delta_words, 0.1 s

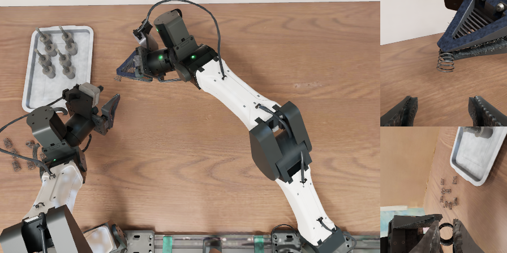R -186 709 386, -92 39 -4, 36 89 26, 14. L -225 724 330, 45 28 85, 88 -2 -47, 42. Camera 888, -2 95 32, 100 2 0

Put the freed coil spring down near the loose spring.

R close 14 L right 15 up 12 away 30 tipaway 1 tipleft 1 open 1
